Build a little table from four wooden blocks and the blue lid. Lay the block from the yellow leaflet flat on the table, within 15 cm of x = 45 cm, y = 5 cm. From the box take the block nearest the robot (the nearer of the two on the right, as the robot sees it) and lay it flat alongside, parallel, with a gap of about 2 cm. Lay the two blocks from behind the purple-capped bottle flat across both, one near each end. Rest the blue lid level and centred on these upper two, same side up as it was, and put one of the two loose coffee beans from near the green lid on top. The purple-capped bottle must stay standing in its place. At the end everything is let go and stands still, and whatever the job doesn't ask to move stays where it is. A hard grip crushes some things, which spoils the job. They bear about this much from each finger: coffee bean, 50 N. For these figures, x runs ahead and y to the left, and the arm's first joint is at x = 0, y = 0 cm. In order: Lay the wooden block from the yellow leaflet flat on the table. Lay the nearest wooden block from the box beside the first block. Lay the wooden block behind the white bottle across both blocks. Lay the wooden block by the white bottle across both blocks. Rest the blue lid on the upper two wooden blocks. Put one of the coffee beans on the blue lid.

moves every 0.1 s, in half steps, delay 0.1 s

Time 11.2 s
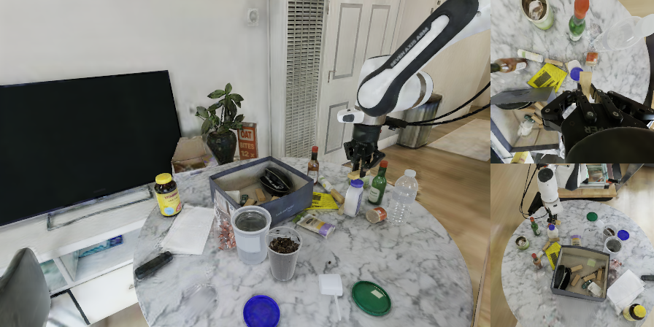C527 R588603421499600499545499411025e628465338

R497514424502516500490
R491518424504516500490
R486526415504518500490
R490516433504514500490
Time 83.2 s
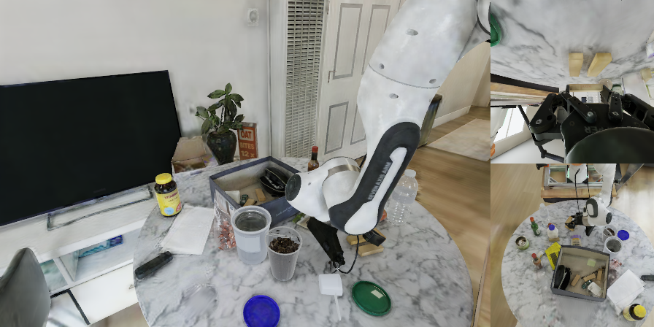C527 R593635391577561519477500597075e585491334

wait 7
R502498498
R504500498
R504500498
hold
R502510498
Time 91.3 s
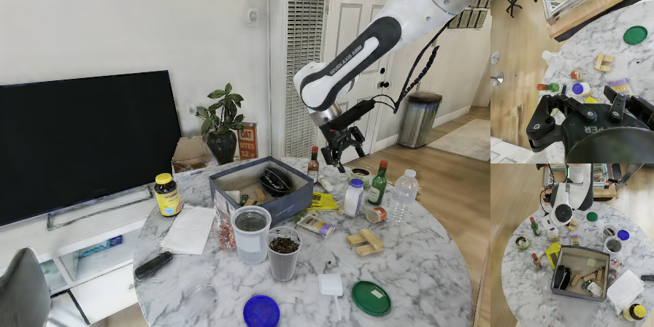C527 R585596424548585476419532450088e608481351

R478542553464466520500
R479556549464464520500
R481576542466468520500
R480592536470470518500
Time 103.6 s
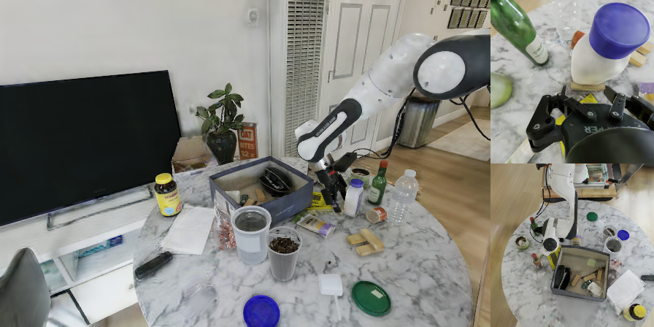C527 R587645433542584466438500422089e604515373

hold
R502498496
R500496498
R500492498
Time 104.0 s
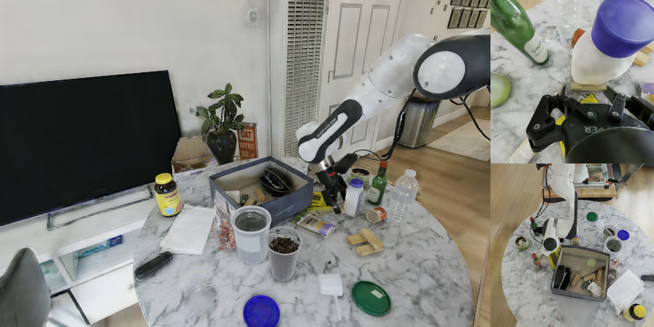C527 R587646433542585467438500421089e604515373

R500492498
R500492498
R500494498
R500496498
hold
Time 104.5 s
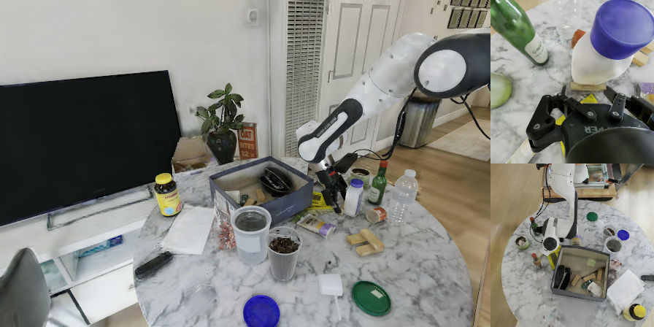C527 R587646433542585467438500422089e604514373

hold
hold
hold
hold
R500500500500500500460
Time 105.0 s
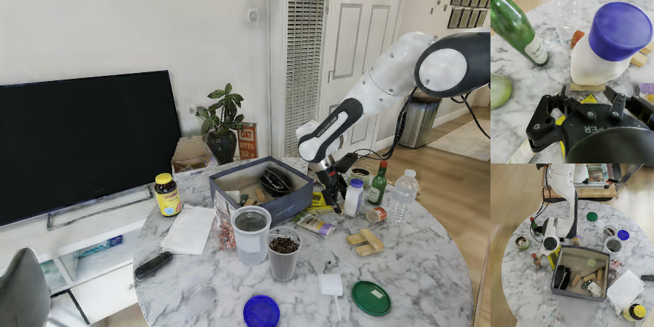C527 R587646433542585467438500422089e604514372

R500500500500500500460
R500500500500500500460
R500500500500500500460
R500502500500500500460
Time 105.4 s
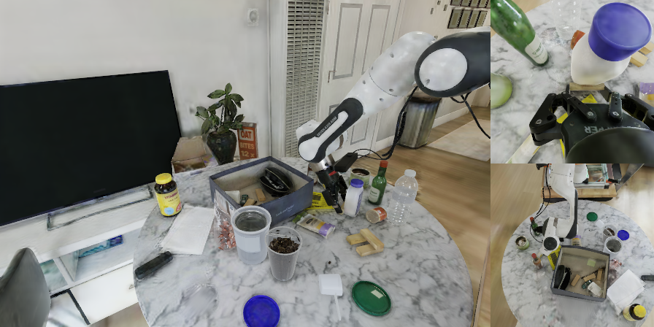C527 R587645433542585467438500422075e604514372

R500500500500500500460
R500500500500500500460
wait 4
R494480505
R489462509
R481428514509512493490
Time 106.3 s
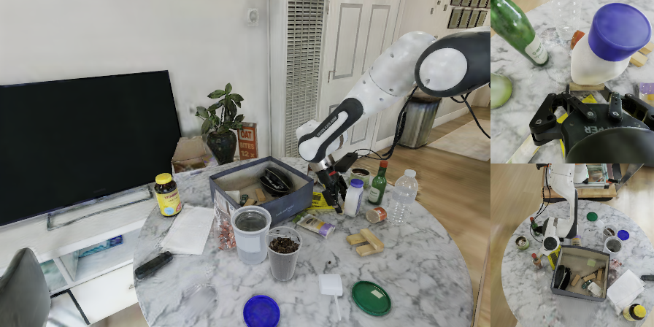C527 R587645433541585467438500422075e604513372

R480402516518522484490
R483382512524532477490
R487376508527534473490
R494380501529536473490
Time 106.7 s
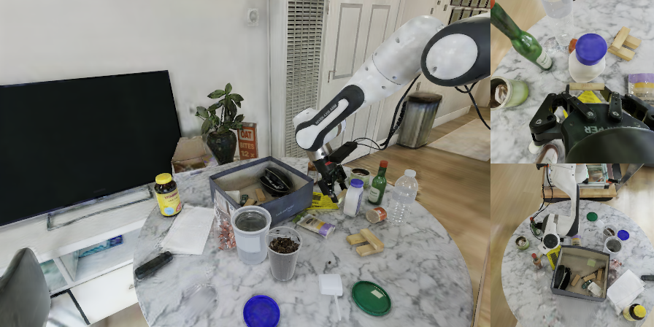C527 R584635436542586470431508428075e604509370

R502386496531538472490
R507394491531538474490
R511396489533538474490
R511398489533538474490
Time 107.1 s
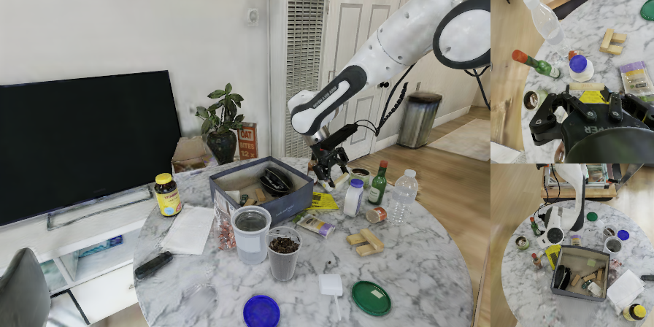C527 R582617438547585477420530448075e602500364

R511400487534538476490
R512402481534538478490
R514404478534538478490
R520410465534538480490
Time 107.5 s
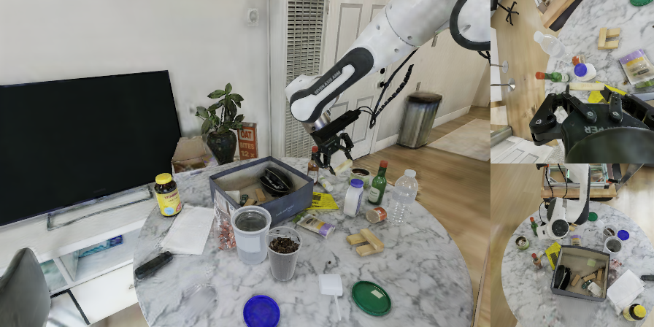C527 R582604438552584483416546472075e602492357

R523416455536538480490
R531440438536538482490
R538462425536538482490
R541492419538536484490
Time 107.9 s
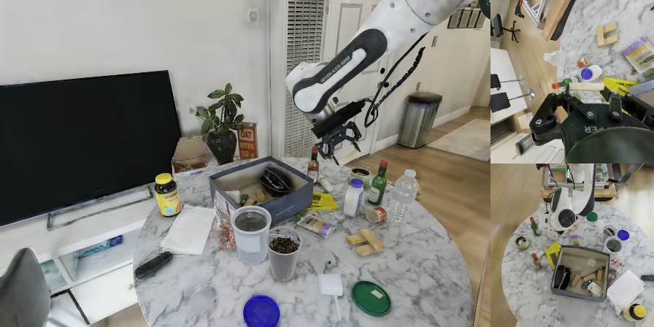C527 R585594435556582487417556495075e603485351

R540514423541534485490
R536528425541534487490
R532534426543534489490
R524534429543534491490
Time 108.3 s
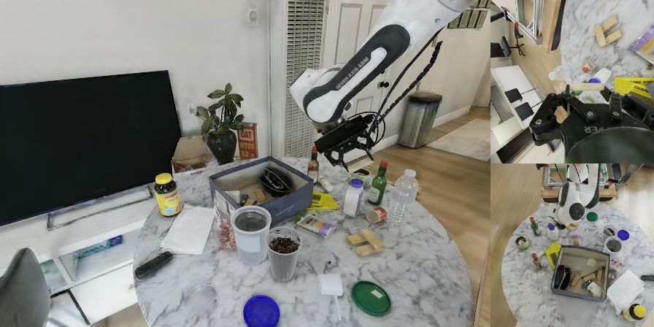C527 R591596422562578493425561525075e604478343

R518534431543532493490
R508532433545532493490
R503532435545532493490
R491534437546532495490
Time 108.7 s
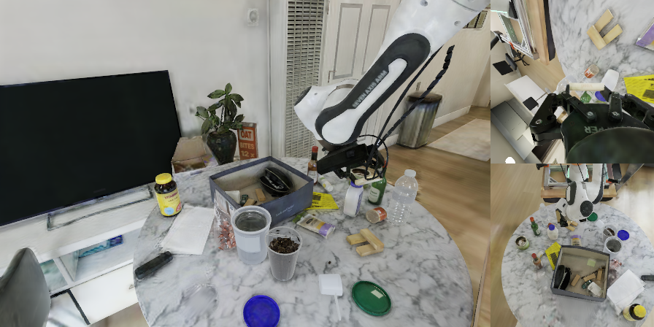C527 R593603411565576499435557551075e604475337

R483536440546532495490
R473536443548532497490
R466536448548532497490
R461544454548532497490
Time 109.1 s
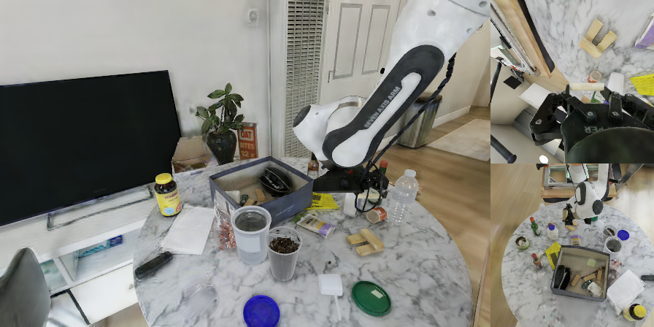C527 R591610399567574504447544573075e601475333

R457552459548530495490
R460568468548530495490
R463574474544528495490
R470564487536522496490
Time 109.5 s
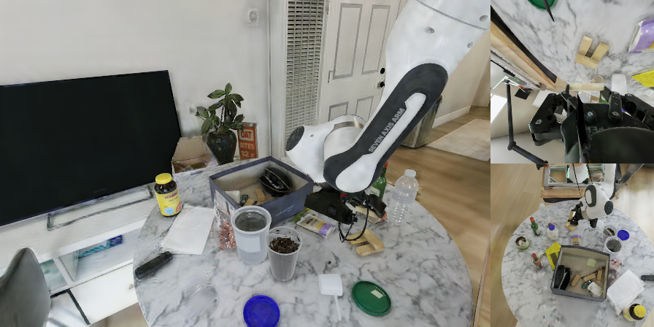C527 R586617390569571511460525588075e596478328

R473560497530520499490
R474552505524516499490
R473546511520516500490
R473540511518514500490
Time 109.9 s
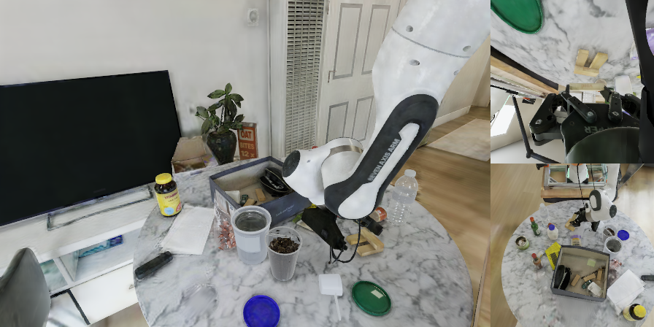C527 R585626387571568515468512594075e589483327

R475532511514510500490
R475528513512508501490
R477526513510508501490
R477524513508508501490
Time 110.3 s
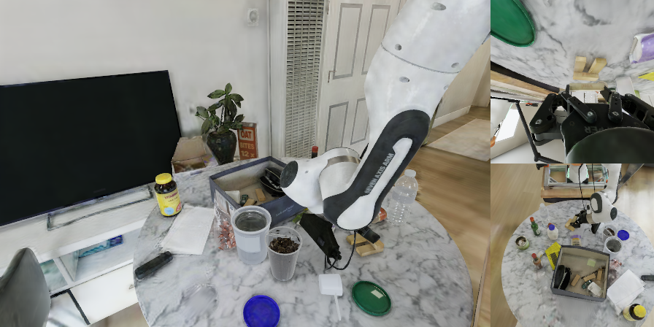C527 R585630386572568517472506596075e585487326

R479524514508508499490e463540476
R479526514508506499490e461542472
R479522514508504499490
R478518515506502499490
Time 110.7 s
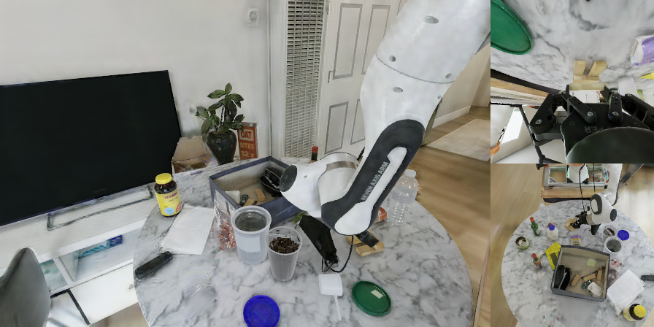C527 R584633386572567517475502597075e583489325

R479512514
R480506516
R480504518
R480502516
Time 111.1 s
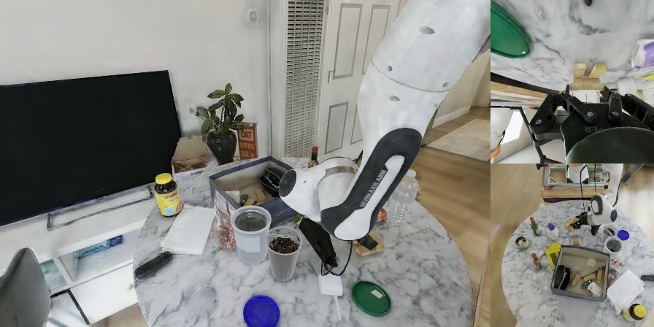C527 R584634386572567517476501597075e581491323

R481504514
R489504507
R496502502
hold
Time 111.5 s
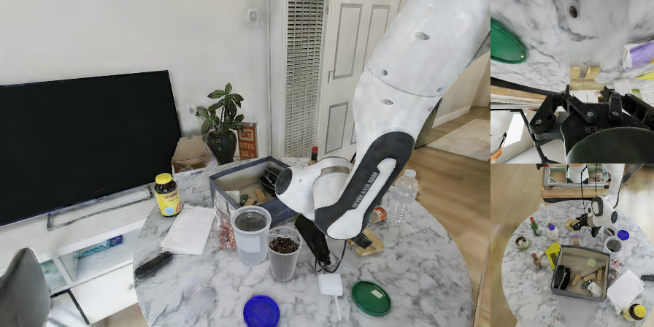C527 R581635388572567518477499597075e580493323

R504496500
R504494498
R504494498
R502494496
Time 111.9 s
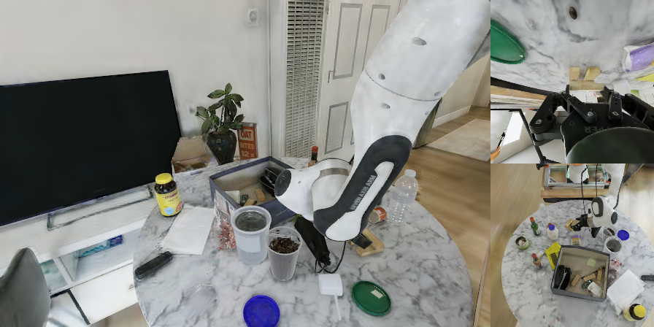C527 R582636388572567518476500597075e579494322

R502496496
R500496496
R500496498
R500496498
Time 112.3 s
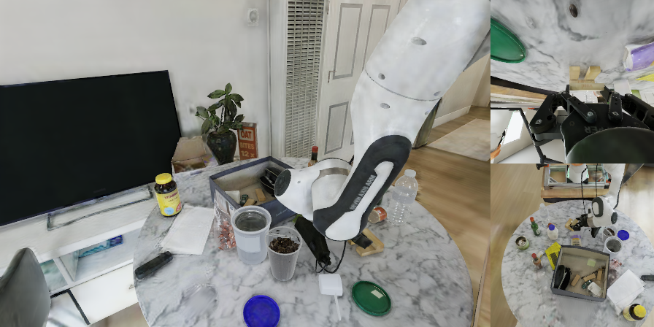C527 R582635388573566518476500597075e579493322

hold
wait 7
R504514498
R504522498
R502530498
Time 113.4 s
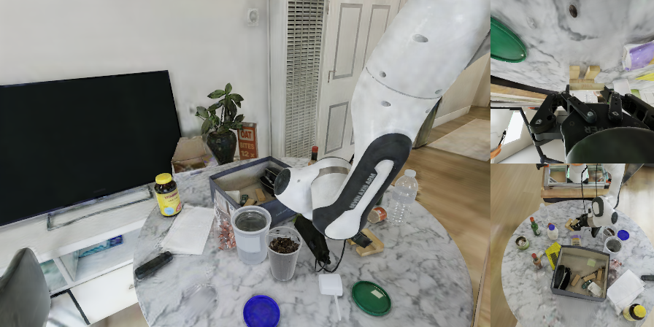C527 R582635388573566518476500597075e580493322

R502530500
R500534504e479530490
R501538506e475534489
R499538510
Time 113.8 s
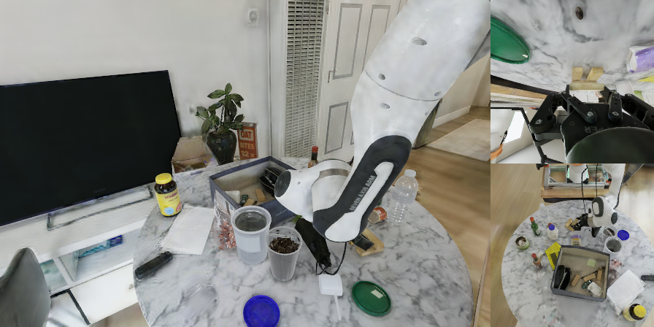C527 R582636386573567516477502597075e579494322

R496536515
R494534517504496502490
R492530519504496502490
R490528519504496502490e475536479
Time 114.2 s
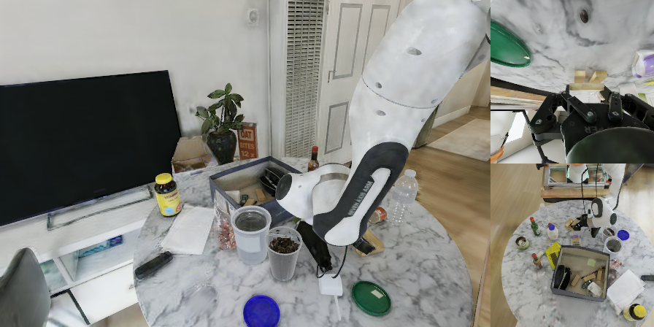C527 R583639385573567515478502598075e578495322

R490524519504496502490e475532479
R490522519506496499490
R490520519506494499490
R492520519506494499490
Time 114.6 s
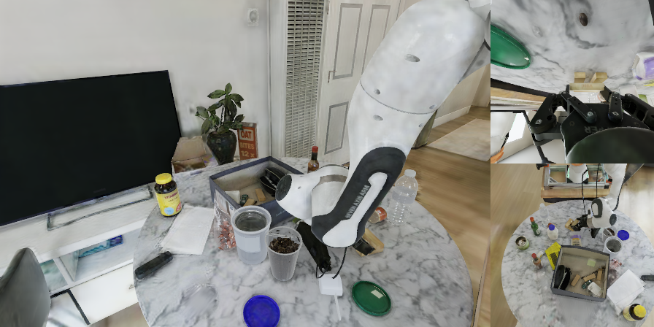C527 R583639385573567514479503598075e577497321

R494516517504496500490
R497512512
R499506506
hold
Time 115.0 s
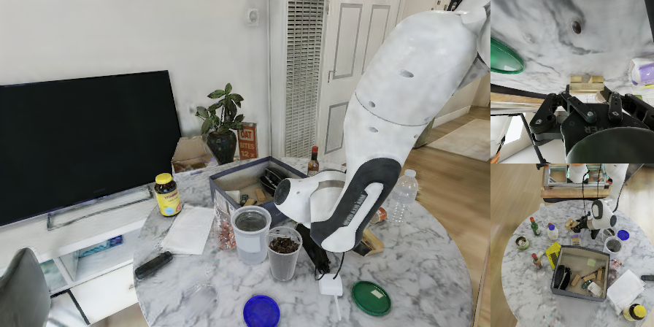C527 R582642388573566517476501597075e575500320

hold
R500496496
R500496496
R502496496
R502496496
R502496496
R502496496
R502496496
R502496496
R502496496
R502496496
R502496496
R504498496
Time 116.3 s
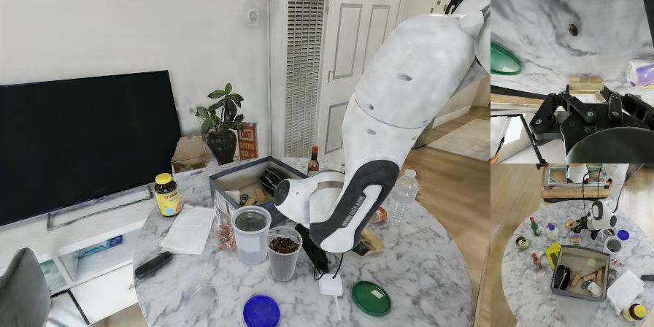C527 R581642388573566518476500597075e575500319

R504498498
hold
hold
hold
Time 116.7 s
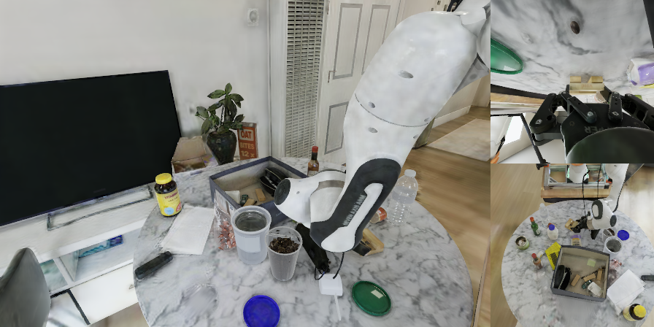C527 R582642388573567517476501597075e575500319

hold
hold
R498502500500500500514
R498502500500500500514
R498502500500500500514
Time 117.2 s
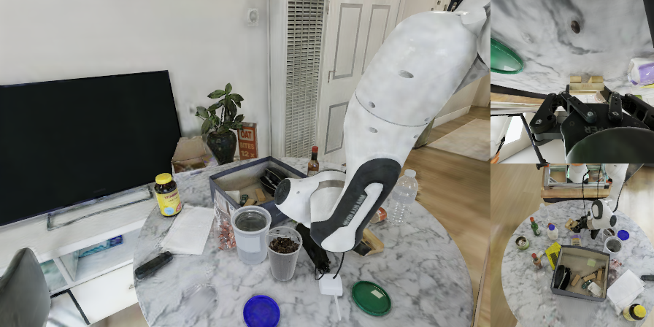C527 R582642388573567517476501597078e575500319

R498502500500500500507
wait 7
R494482501
R488462499
R484432498491494509500
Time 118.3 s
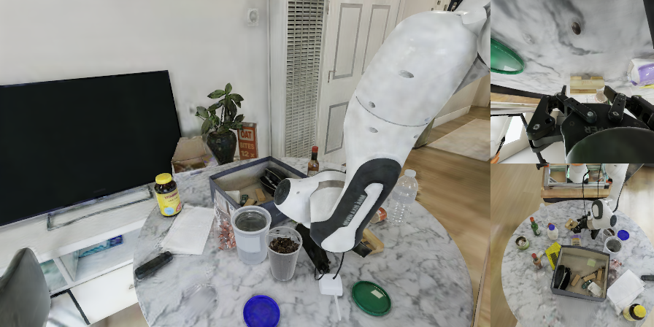C527 R582642387573567517476501597089e575500319

R484402498482486516500
R494384497474478523500
R503376494471474529500
R503390473470470534460
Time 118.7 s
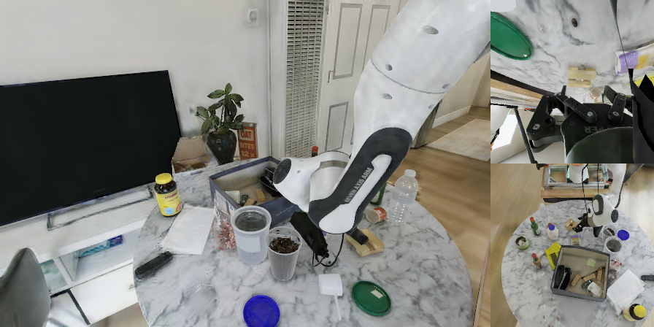C527 R577631388566573516470507595089e582489320

R497406458468468536460
R487432437470466538460
R478452428472466537460
R471474421474464537460
